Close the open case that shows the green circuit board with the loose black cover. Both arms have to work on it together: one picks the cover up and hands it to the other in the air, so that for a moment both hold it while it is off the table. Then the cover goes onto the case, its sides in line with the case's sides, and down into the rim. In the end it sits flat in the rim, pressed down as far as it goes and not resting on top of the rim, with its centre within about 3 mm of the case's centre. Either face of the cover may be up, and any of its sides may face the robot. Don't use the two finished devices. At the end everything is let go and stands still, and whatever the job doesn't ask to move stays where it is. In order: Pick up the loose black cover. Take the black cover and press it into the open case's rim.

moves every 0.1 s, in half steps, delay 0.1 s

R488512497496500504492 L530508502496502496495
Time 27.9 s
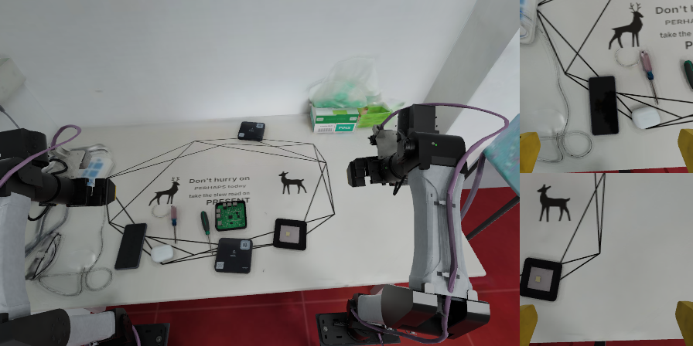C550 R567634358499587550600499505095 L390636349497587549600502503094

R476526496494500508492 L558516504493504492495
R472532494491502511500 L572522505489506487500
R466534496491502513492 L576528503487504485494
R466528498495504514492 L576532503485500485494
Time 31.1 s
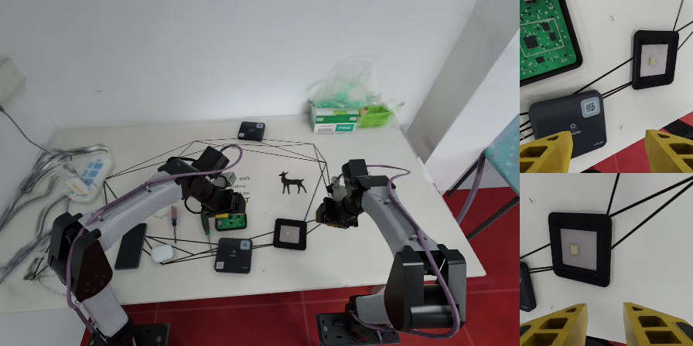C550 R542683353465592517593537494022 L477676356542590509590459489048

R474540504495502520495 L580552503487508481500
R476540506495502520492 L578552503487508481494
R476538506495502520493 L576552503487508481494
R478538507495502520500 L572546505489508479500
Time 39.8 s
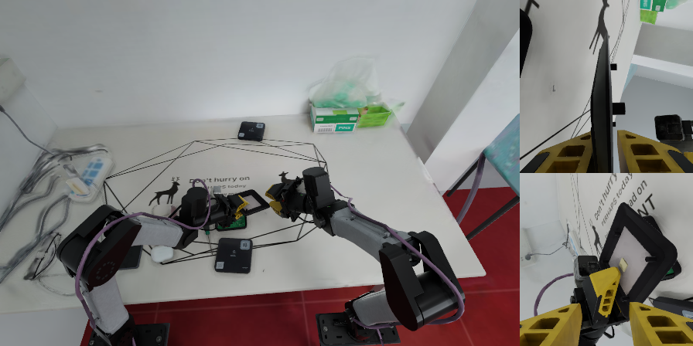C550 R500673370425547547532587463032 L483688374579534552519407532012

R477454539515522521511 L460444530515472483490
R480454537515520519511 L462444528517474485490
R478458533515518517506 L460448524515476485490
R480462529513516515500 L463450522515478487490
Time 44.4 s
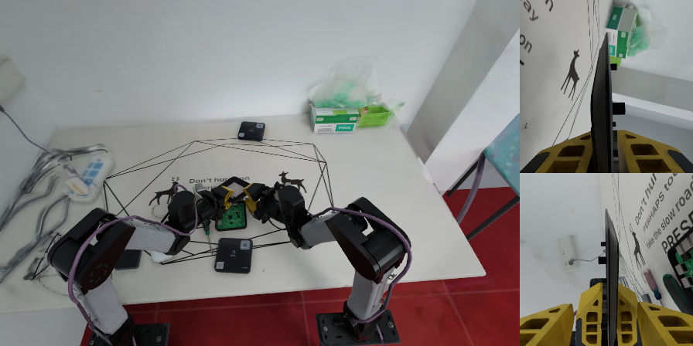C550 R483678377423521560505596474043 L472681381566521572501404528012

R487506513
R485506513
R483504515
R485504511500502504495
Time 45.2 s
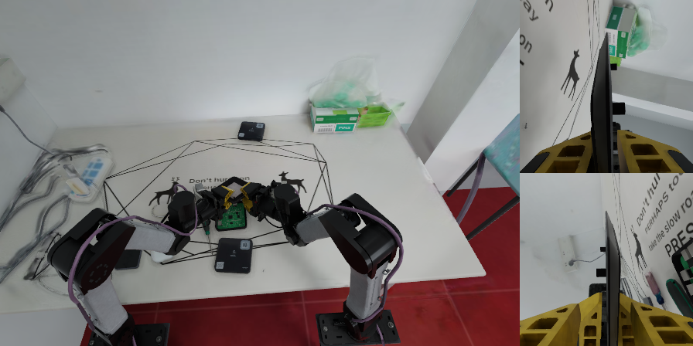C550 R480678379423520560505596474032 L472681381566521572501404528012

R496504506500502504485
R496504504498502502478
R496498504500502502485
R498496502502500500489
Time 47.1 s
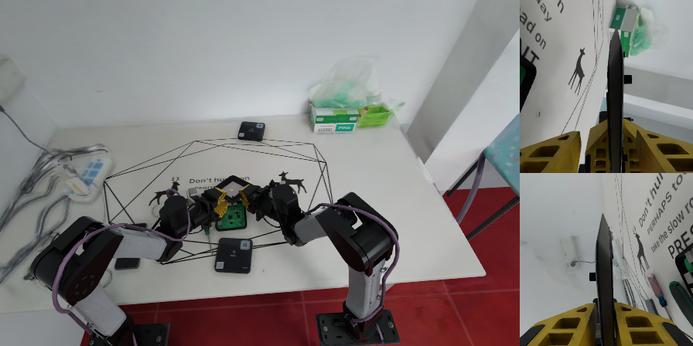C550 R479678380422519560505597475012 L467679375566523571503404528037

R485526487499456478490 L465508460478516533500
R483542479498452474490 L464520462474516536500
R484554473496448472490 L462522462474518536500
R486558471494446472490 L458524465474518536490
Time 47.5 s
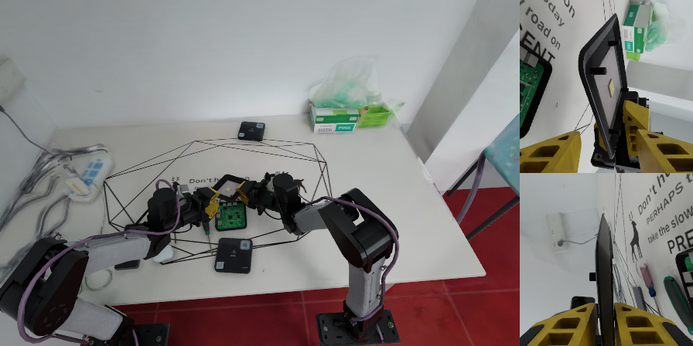C550 R477678381415523547516597482012 L461676372566536566518407533037

R490558469494446474490 L456528467472518536490
R496556468494446474490 L457532477472518536485
R500556466494448474490 L457532483474520536490
R502552466492450475490 L465532490476518535486
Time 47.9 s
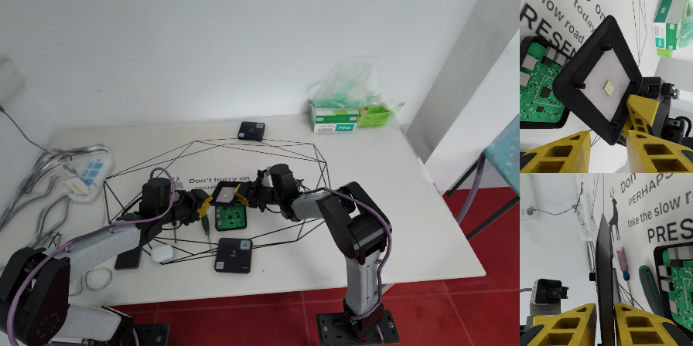C550 R474683381410533527532594490012 L455678370562554557536416540022

R504548464491454477490 L470538492474516530490
R508542462489460481490 L479544491474514526495
R510536463487470485490 L483536487479510517500
R512530465485474487490 L485526489483508515491
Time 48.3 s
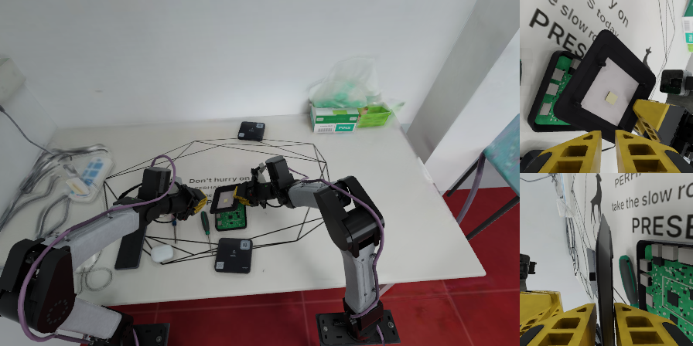C550 R473687381410542512542591500012 L451680372557567548551425543009

R510526469487476489490 L486520493485508513491
R510522473487476489490 L488516501487508513500
R510522473487476491490 L486518505487506515500
R512520471487478491490 L484520501487504515500
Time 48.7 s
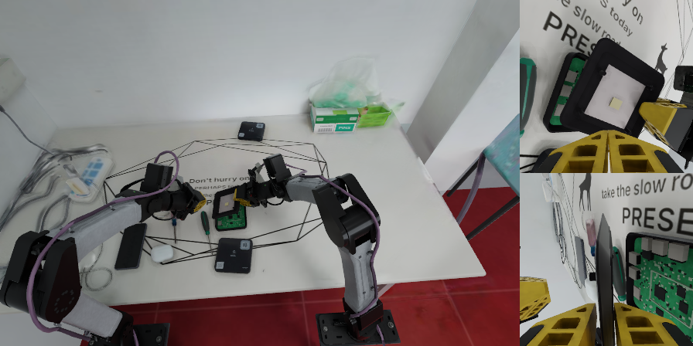C550 R473689380412547503547588505012 L450682373555572543557431544000

R512518471484482493490 L486518497487502511500
R512514469484488495490 L486514493490500507500
R510510473484492499490 L488512493492498503500
R510508475484494501490 L488508495494498504500
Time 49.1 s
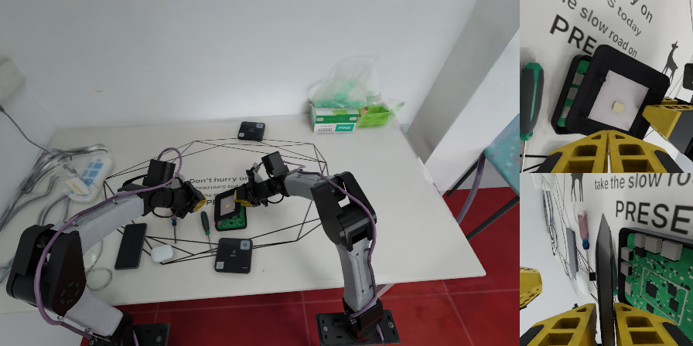C550 R474691379414550498550586508012 L449684373553576539561435544000

R508506476484494501490 L490508495494496502500
R507506480486496501490 L490506495494496502500
R505506486488498499490 L492506497496496502500
R503504492492500499490 L494504498
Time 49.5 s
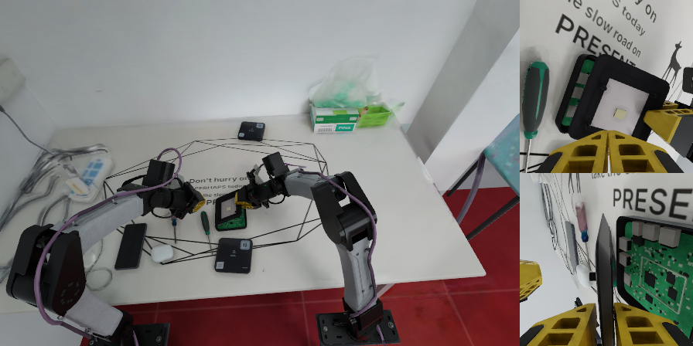C550 R474691377414550494550587505012 L448684373552577538562436545000

R500502496
hold
hold
hold
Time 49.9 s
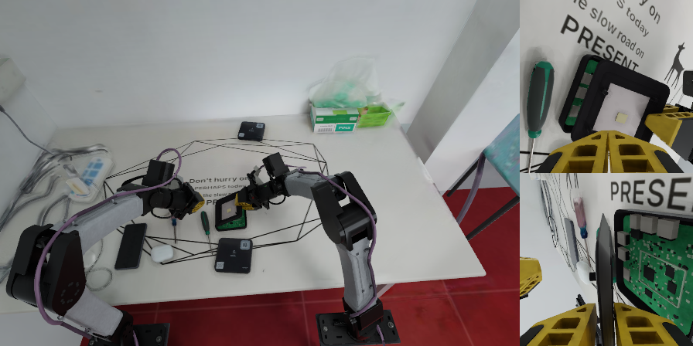C550 R475692376414550492550587504012 L448685373551577538562436546000

R502504502502500500490
R506508502506498498490
R506516502506498498490
R504524502
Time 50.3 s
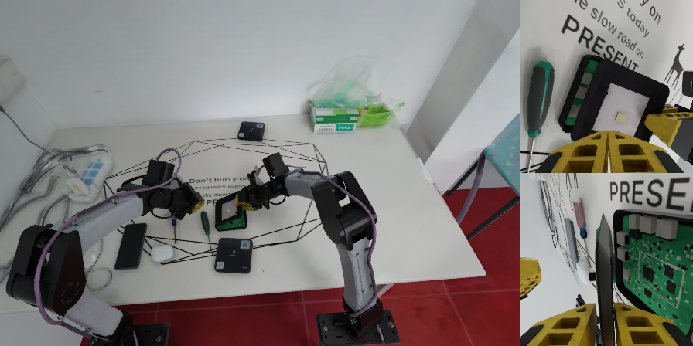C550 R475692377414550492550587504012 L448685373551577538562436547000

R502526502
R500526500
R500520500
R498516502506498500490
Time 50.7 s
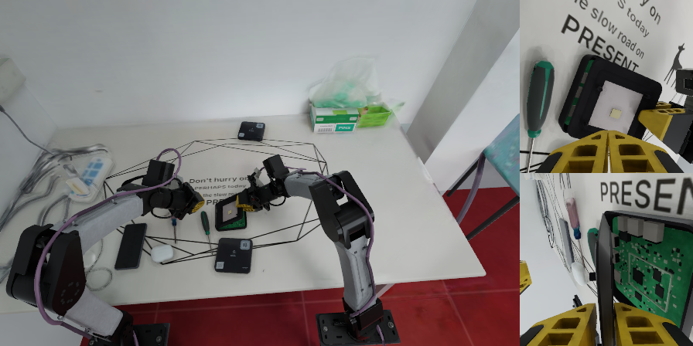C550 R475695377414551492550586503012 L448685373551577538561436547000

R496512502506498500490
R494510502506498500490
R494504502508498503490
R494502502508498503490
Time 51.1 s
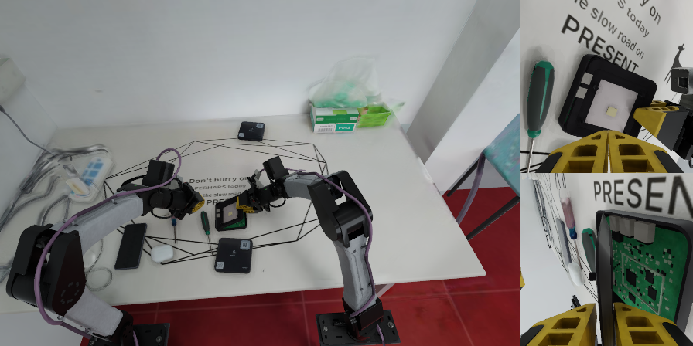C550 R475697376414551491551586503012 L448685373551577538561436547000

R494502502508500501514
R496504502506500500500
R496506500507500490510
R496506500507500482500
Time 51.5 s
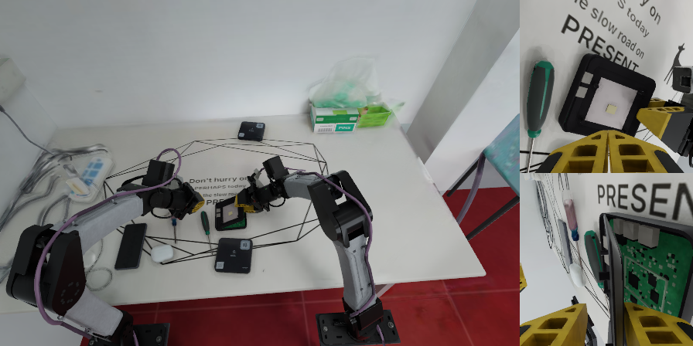C550 R475696377414550492550587504024 L448685373551577538561436547000

R498512500508500470508 L512510503494502508500
R498512502508500462508 L524520504487502515500
R504520502509502458509 L540532507482500523500
R510530499507502456500 L552542503480500527500
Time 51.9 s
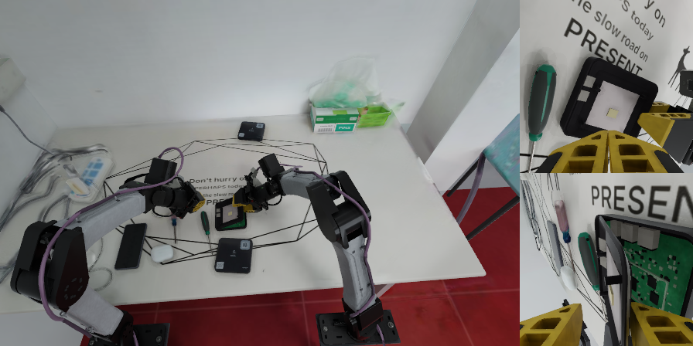C550 R474696377419558493558581507032 L449686374548580536564440549000

R524536498505502458500 L552548499478500529500
R536532500503502460500 L546550501476498531500
R546524503502502470500 L536546500476496531500
R550516503503500478500 L530540498476496533500
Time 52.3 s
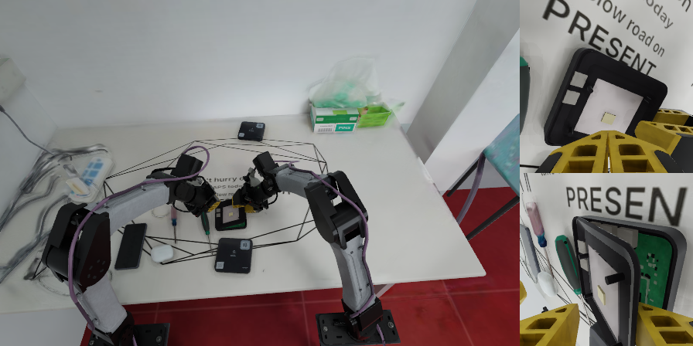C550 R475699377429570494570571508035 L459692376539588527571453552000

R556502502503500486500 L529548492482496525500
R562488506503500488500 L529556490487496517500
R550484501505500490500 L519550485489496511500
R542468497505498492500 L515540491494498508500
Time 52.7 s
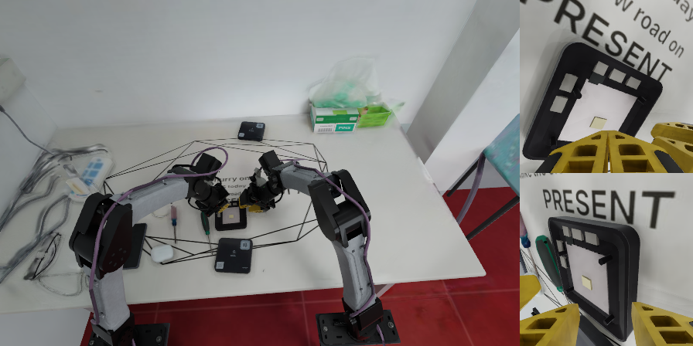C550 R482701378433574494574567506035 L464699376529593521575464555000

R532454494506498494500 L514528497
R530446494506498496500 L514524499
R526444496508498497500 L514526497
R524446500508498497500 L510528495
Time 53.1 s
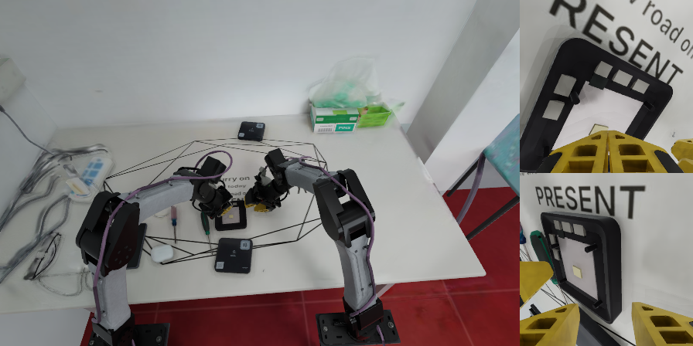C550 R486699378434575493575566506035 L466702376528594521575465556000

R518448499508498499500 L505526492
R514448501508498499500 L503526490
R514448501508498499500 L503526488496500504500
R512448503508498499500 L503526488494500504500
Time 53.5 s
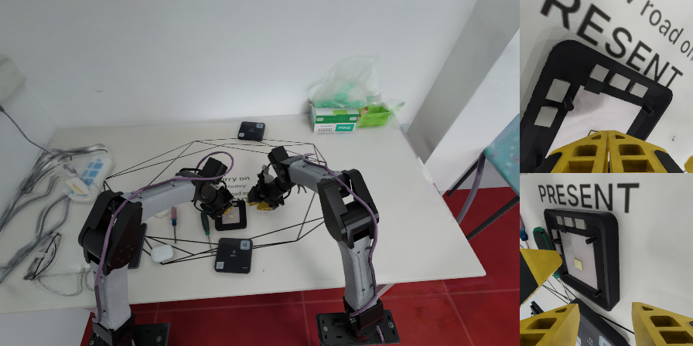C550 R489696378435575492575566506035 L466703377529593522575464556000

R510452501508498499500 L501528488494500504500
R506458500508498501500 L503530488496500504500
R506462498508498501500 L503528488496500504500
R506462500510500501500 L501524488494500506500
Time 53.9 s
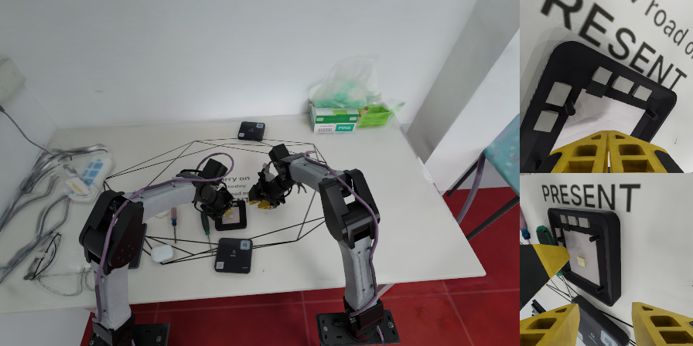C550 R489695378435576492576565506035 L466705377529593522574464556000

R504462500510500501500 L503520488496502506500
R504462500508500501500 L503518488496502506500
R504472500506500498500 L503516488496502504500
R506488500 L503516488496502504500
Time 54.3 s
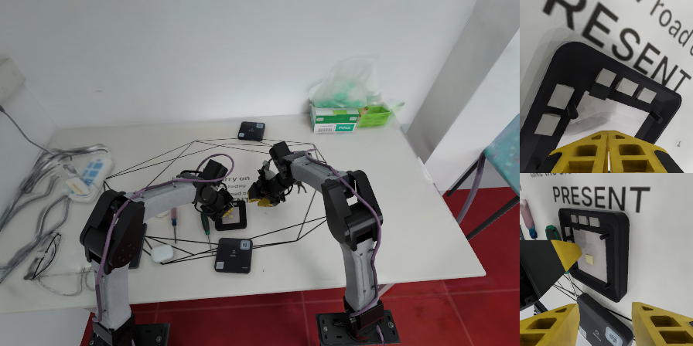C550 R489691378434575494575566508035 L466705377528593522575464556000

R504500500 L503516490496502504500
R504504502 L501514490
R502502504 L499514490
R502500504 L499514492
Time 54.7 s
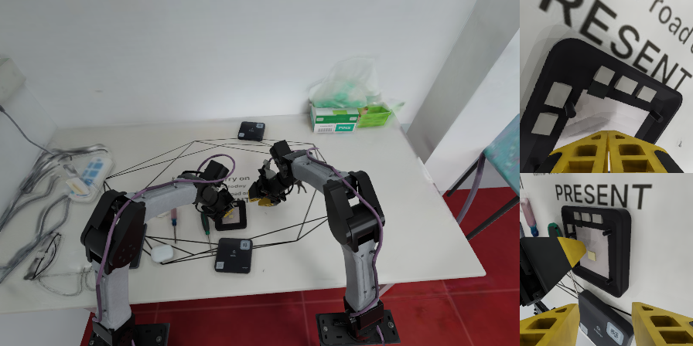C550 R490690378435576494575565508035 L467706377528594522575465556000

L499512492
L499512492
L499512492
L499512492
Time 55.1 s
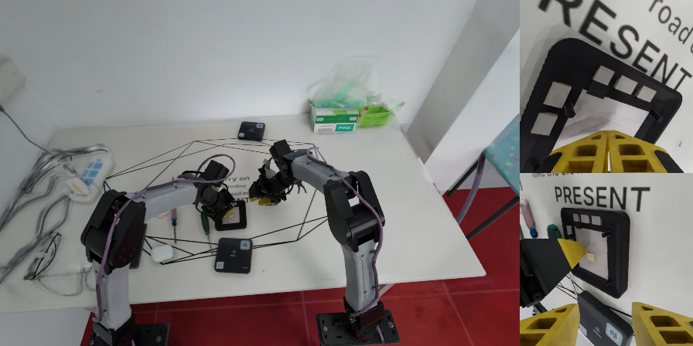C550 R490690378435576495576565508035 L467706377528594522575465556000

L497512492
L497512492
L497512492
R502498500 L498488494
R504496500 L498464496
R506492500500498498515 L494436500502500494500
R508488499500498496515 L492408501511500485500
R508486499500498496522 L481384511520498473514
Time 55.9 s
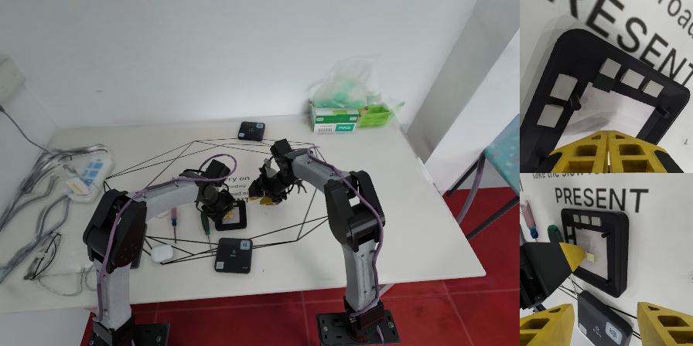C550 R491689378436576495576565509046 L467705375526595518576468557000

R510488497500498496515 L471362516528500466509
R512488497500500496522 L458360527532498464540
R510488497500500496515 L460374533534500466540
R508488497500500496508 L468394530532504470527
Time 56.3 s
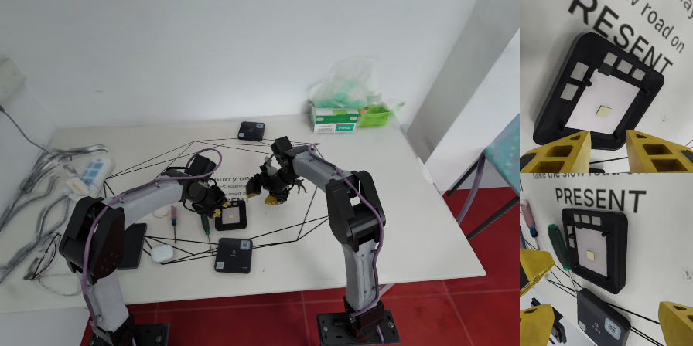C550 R492688379437578495577563509075 L461695374535591523571458557035

R504488496 L487416521525506478506
R504488496500500498515 L489420519525506480540
R504488496500500498515 L487420521527506482540
R504488498502498500508 L481418521527504480525
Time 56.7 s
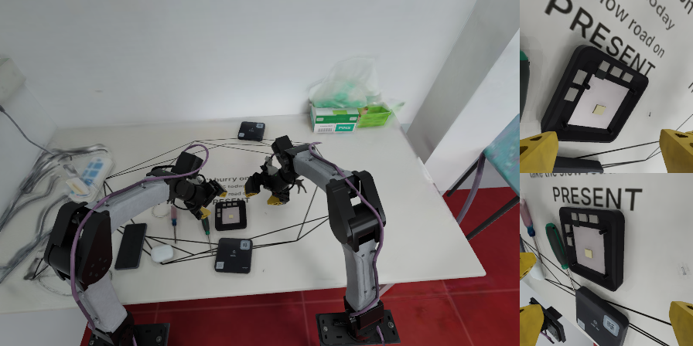C550 R492687378438578494578562509090 L458691375541587526568452556079

R504490498 L480418525527502482505
R504490498 L484420523527504482500
R502490498 L487422521527504484500
R500490496500500498500 L487422519527504484500
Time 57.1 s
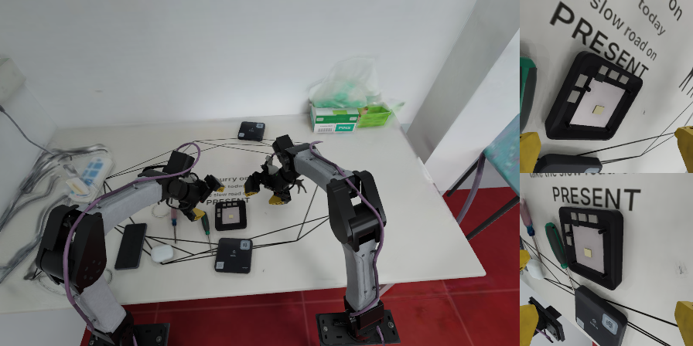C550 R493687379439579494578562509094 L455689376545585528565447555094

R500488498 L485422519527504484500
R500490498 L491424519527504486500
R500492496 L495428518525502488500
R498496496 L499432518525502490500
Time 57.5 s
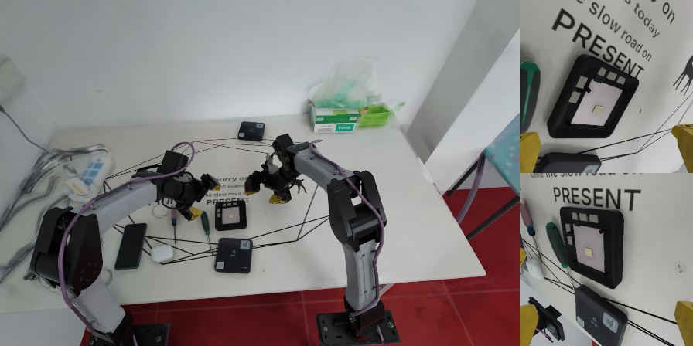C550 R493686379439579495578561510094 L453687377547583530564445554094

L499434516525502490500
L499434516523502491500
L499432516523502491500
L499438516521502491500
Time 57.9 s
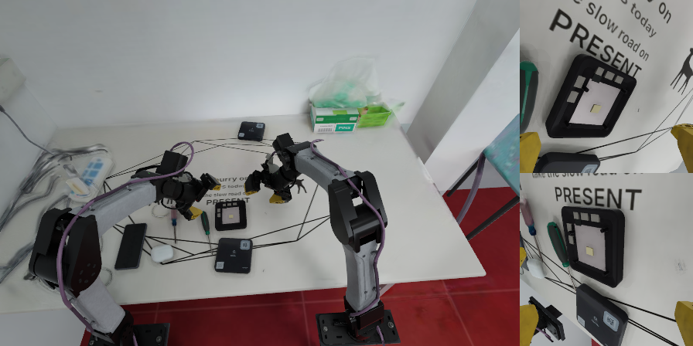C550 R493685379439579495579561510094 L453686377548582531563443552094

L499454516516502493500
L499474510510502497500
L502492506
L502496502
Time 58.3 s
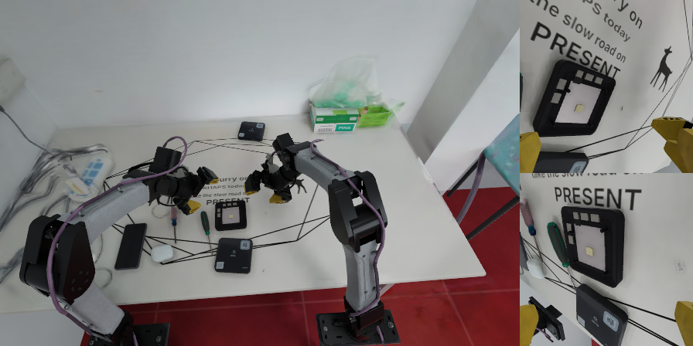C550 R494685379439579495579561510094 L453679378551578537562437547094

hold
L502496502
hold
hold
hold
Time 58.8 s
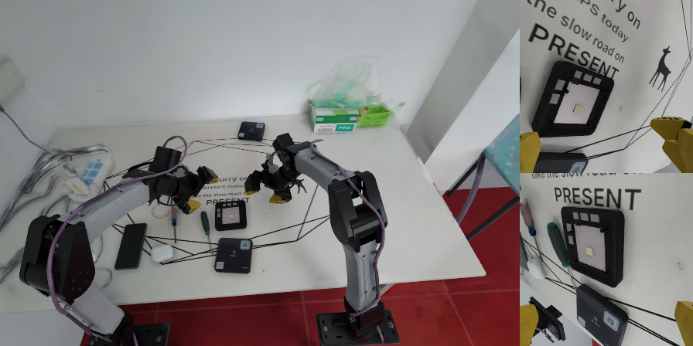C550 R494685379439579495579561509094 L453679379551577538562436546094

hold
hold
hold
hold
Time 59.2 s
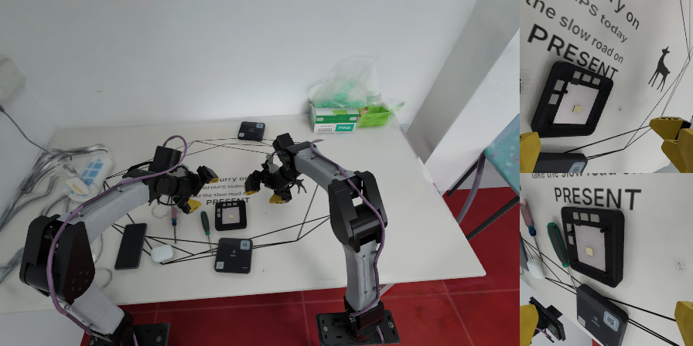C550 R494685379439579495579561509094 L453678379551577538562436546094

hold
hold
hold
hold
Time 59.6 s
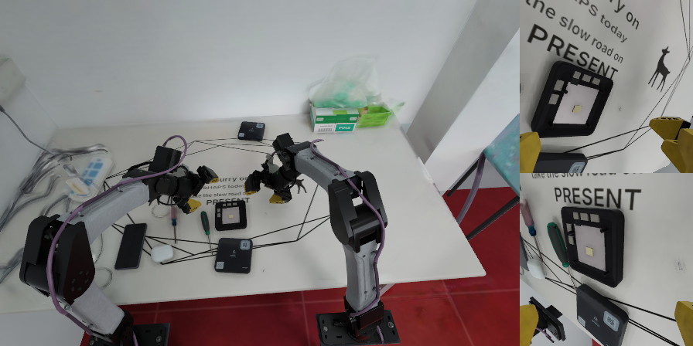C550 R494685379439579495579561509094 L453678379551577538562436546094

hold
hold
hold
hold
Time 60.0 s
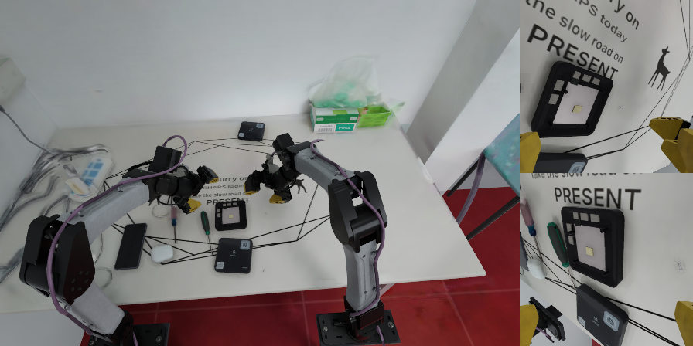C550 R494685379439579495579561509094 L453678379551577538562436546094

done
